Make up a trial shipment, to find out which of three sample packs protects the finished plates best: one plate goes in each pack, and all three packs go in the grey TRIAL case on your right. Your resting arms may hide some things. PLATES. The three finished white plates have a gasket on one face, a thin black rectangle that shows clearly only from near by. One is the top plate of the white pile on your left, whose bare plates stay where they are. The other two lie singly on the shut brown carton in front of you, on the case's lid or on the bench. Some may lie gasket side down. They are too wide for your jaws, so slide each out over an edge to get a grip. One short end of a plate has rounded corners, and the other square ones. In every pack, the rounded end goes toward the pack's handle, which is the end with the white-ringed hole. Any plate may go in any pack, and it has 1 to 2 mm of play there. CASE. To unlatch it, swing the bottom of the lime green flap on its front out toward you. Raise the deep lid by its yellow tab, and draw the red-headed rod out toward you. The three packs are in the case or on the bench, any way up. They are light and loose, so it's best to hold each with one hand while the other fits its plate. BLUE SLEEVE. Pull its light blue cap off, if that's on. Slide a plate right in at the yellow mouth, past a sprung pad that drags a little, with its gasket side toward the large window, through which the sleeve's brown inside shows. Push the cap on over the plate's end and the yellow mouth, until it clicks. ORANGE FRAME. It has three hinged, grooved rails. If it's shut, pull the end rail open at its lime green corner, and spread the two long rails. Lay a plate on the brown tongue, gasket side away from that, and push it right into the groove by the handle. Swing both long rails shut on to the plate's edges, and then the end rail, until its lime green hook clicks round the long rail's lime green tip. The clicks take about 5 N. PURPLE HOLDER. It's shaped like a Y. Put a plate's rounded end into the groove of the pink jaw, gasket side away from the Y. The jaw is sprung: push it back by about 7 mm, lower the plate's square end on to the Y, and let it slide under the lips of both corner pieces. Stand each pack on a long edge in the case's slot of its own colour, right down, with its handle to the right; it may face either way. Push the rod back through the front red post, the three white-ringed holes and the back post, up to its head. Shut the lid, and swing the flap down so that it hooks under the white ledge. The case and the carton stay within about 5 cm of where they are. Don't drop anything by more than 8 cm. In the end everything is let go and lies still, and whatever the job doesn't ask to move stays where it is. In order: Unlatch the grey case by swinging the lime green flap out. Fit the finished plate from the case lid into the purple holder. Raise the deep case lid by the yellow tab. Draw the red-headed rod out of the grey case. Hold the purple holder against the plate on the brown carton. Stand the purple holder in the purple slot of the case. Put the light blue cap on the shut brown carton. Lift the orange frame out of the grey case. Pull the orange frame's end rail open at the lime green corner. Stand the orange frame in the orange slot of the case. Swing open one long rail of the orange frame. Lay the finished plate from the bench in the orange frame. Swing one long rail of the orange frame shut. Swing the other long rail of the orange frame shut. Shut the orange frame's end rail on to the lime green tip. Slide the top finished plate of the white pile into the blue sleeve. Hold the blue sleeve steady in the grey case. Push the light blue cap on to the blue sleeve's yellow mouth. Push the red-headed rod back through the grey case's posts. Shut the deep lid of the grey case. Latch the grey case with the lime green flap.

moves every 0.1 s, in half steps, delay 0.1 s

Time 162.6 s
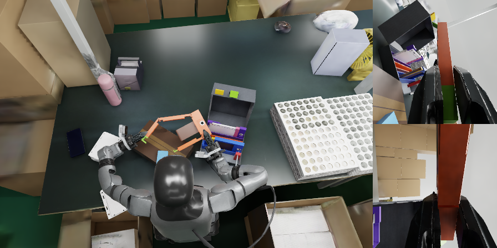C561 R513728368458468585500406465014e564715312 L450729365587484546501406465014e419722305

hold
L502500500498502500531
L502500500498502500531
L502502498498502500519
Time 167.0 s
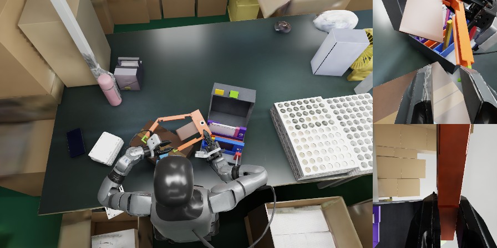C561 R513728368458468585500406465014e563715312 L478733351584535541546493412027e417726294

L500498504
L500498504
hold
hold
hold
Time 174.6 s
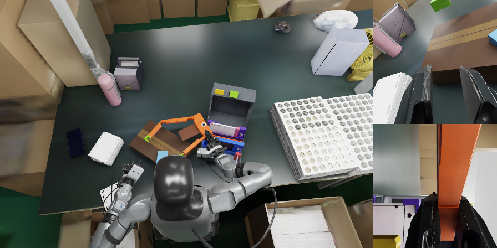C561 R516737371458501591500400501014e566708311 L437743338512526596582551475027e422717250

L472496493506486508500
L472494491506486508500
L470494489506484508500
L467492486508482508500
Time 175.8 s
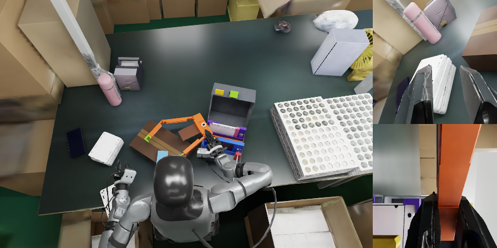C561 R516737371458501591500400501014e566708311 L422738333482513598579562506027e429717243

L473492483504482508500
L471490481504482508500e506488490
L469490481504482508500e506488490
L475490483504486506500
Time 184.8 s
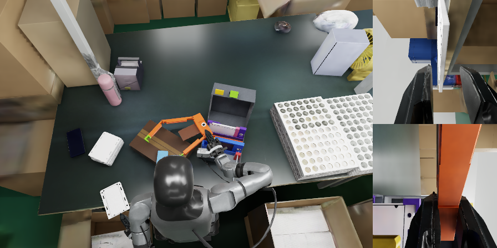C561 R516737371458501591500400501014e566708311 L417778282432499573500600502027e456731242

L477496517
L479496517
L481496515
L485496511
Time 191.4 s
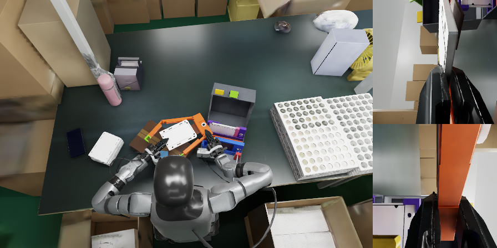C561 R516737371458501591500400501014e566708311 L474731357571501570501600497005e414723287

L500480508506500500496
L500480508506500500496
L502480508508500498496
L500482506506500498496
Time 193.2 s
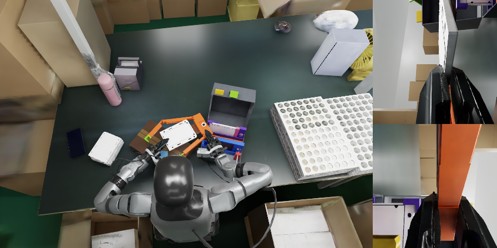C561 R516737371458501591500400501014e566708311 L474734358571498570502600501005e415725288

L508514498
L512508501
L516506505
L518506507
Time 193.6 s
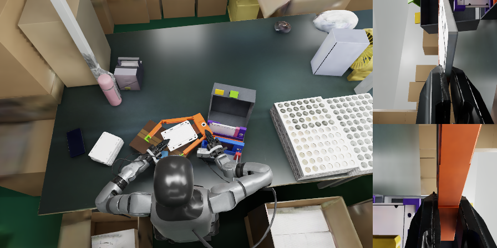C561 R516737371458501591500400501014e566708311 L475736358572497570503600501005e416727289

L520506507
L520508507
L520508507
L514508505
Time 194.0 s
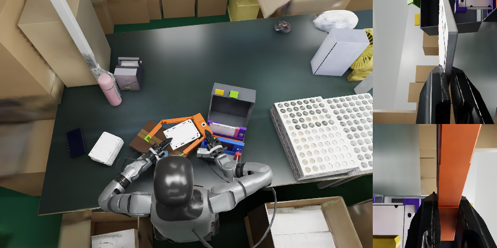C561 R516737371458501591500400501014e566708311 L478736360572497570503600501005e418729291

L512506503
L514506505
L514504503
L514506503
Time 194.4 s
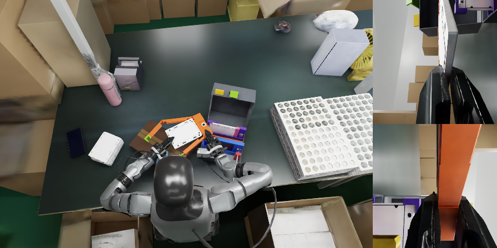C561 R516737372458501591500400501014e566708311 L480736361572498570503600501005e419730292

L516506505
R496500498 L516506505
R492500496 L510504502
R488500493 L506504498
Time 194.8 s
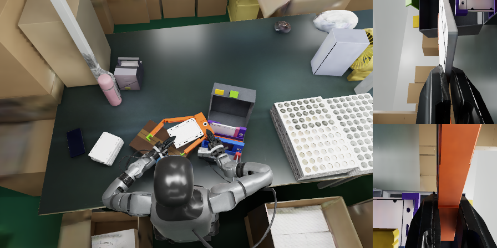C561 R517737372460501592498400501014e566708311 L482736362572498570503600500005e420731293

R486500493 L506504498
R486500493 L506504498
R486500493 L506504498
R486500493500496504490 L504504498
R486500493500496504490 L504504498
R486498493500496504490 L504504498
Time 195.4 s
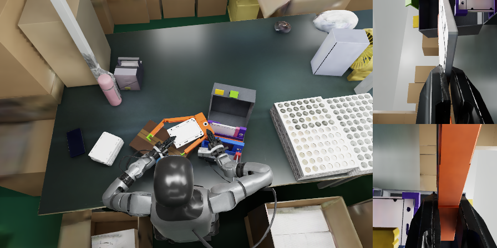C561 R518737372461502592498400501014e566708311 L482736362572498570503600500005e420731293

R486498493500496504490 L504502498
R486498493500496504490 L504504498
R486498493500494506490 L504504498
R486498493500494506490 L504502498
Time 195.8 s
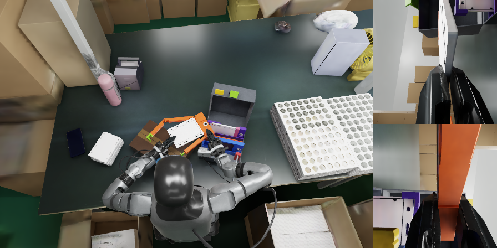C561 R518737372461501592497400501014e566708311 L482736362572498570503600500005e420731293

R486498493500494506490 L504502498
R486498493500496504490 L504504498
R486498493500496504490 L504502498
R486498493500496504490 L498504496
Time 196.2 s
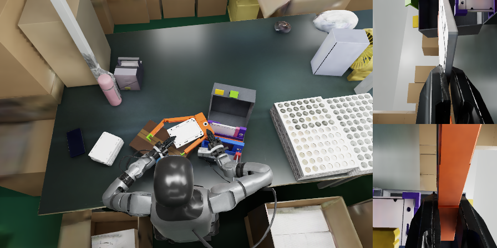C561 R518737372461501592498400501014e566708311 L482736362572498570503600500005e420731293

R486498493500494506490 L494504492
R486498493500494506490 L494504492
R490498496 L492504492498502502496
R494498498 L490504492
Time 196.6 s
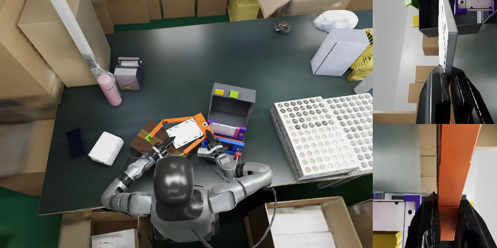C561 R517737372459502591499400501014e566708311 L481736361572498570502600501005e419730293

R496498498 L492506492
L492508492
R504498500 L490510490
R506502502 L490510492
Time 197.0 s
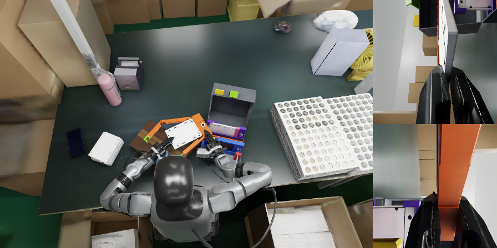C561 R515737371457500590502400501014e566709311 L479736361572498569502600501005e418730292

R508500504 L494510494
R510500504 L496510496
R508500504 L498508496
R506500502 L498508498
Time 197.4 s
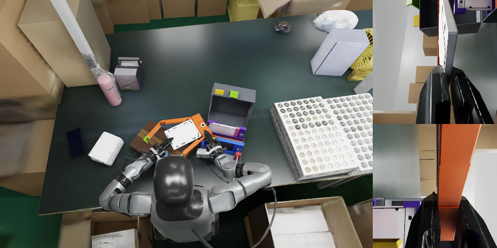C561 R515737371457500590501400501014e566709311 L479736360572497569502600501005e418729291

R504500502 L498508498
L498506498
L498506498
L498506498
L500504498
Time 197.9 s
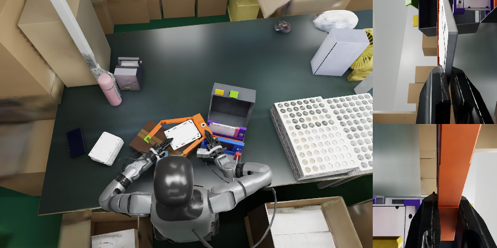C561 R515737371458501591500400501014e566709311 L478737360572498569502600501005e418729291

L500504500
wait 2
L502502498498502504496
L506500498498502506496
L510498498
L512498501
L514500503
L516500505
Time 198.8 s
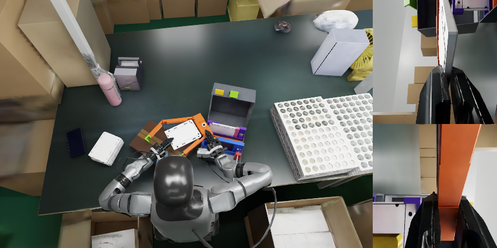C561 R516737371459501591500400501014e566708311 L479736360572500569500600500005e418729291

R494500498 L518502505
R492500498 L518502505500502498496
R494502498 L516502505
R494502498 L514502505
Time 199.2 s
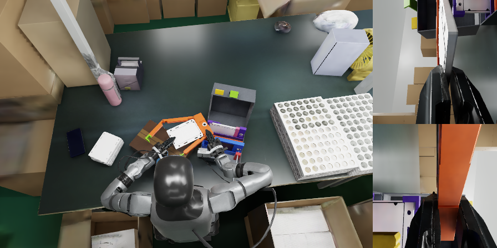C561 R516737372459501591500400501014e566708311 L481736361572499569501600500005e419730293

R496500498 L510500502
L508500500
L506500500
L506500500
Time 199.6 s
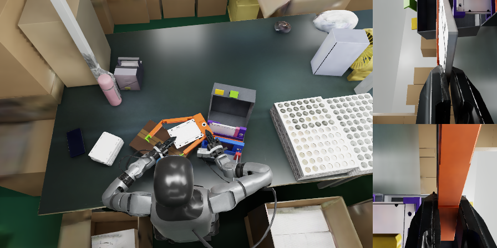C561 R516737372459501591500400501014e566708311 L482736361572499569501600500005e420731293

L506500498
L506500500
L504500498
L504498500
L504498500502500498519
L504496500502500498519
L504494500504500498513
R508506504498504496490 L502492500
R508506504498504496490 L487492485
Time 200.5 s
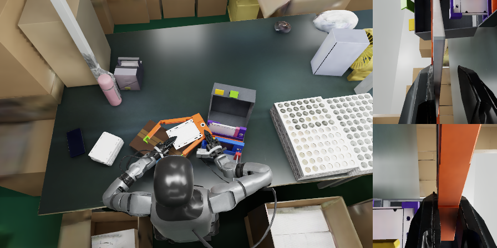C561 R515736371457499590502400500014e566708311 L483738361573501569500600499023e420731293

R508506504498504496490 L471490473
R506504502 L462488464
R504500502 L464484464502502494500
L467472476500508498487
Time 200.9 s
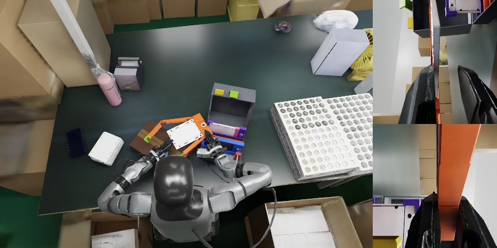C561 R515737371458501591500400501014e566709311 L477739357572502569499600498023e416727289

L473462487498516502487
L483440483494526504492
L489430475492532504500
L518420457490536504500
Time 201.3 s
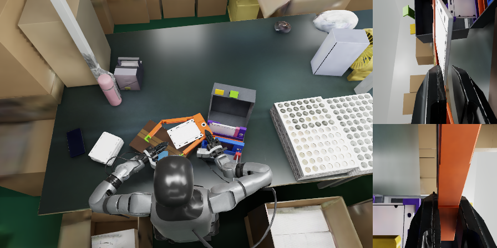C561 R516737371458501591500400501014e566708311 L473733353579508560494600495010e412718288

L543416444490538502500
L565438443488530503500
L570462447488522507500
L566482457486516509500
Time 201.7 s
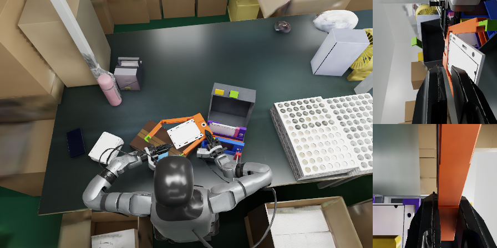C561 R516737371458501591500400501014e566708311 L480722344590515542487599491009e410710290

L562512467481510515500
L557536475479504519500
L545540484481500517500
L530544493483498519500
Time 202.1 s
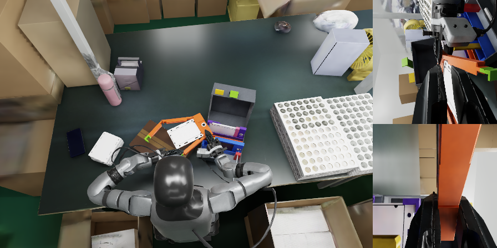C561 R516737371458501591500400501014e566708311 L492724338590527533477596483009e412714296

L520544499485498519500
L518544501485498517500
L514538501489498514500e517528517
L508524502494498508500e514524511
